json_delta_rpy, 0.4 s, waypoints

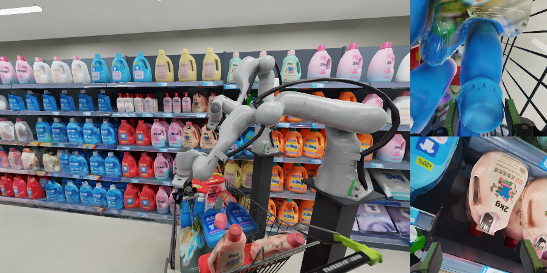R 361 -417 1196, -26 -82 -51, 93 -7 -36, 86. L 668 -3 825, 2 -5 -100, 98 21 1, 54. Camera 734 706 1394, -24 -94 -23, -97 25 0

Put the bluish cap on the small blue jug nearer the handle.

{"right": {"rotation": {"roll": 0.0, "pitch": 0.1, "yaw": 0.0}, "grip": 0.99}, "left": {"position": {"x": -6.3, "y": 0.5, "z": -15.5}, "rotation": {"roll": 0.7, "pitch": 0.4, "yaw": -42.0}, "grip": 0.15}}
